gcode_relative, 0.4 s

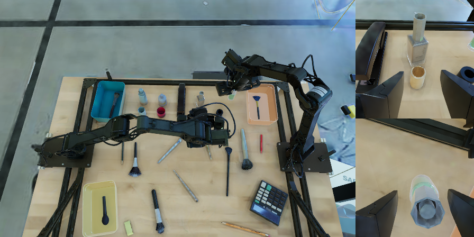R 291 -220 65, 14 4 -99, 28 -96 0, 49. L 153 -64 101, 83 -9 -55, -7 -100 6, 36. Camera -297 22 1046, 41 1 -91, 2 -100 0

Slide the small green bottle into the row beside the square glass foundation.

T1 G91 G1 X1.1 Y-0.5 Z-9.0 A0.0 B0.0 C0.0 S50.2
T2 G91 G1 X0.0 Y0.0 Z0.0 A0.0 B0.0 C0.0 S36.3
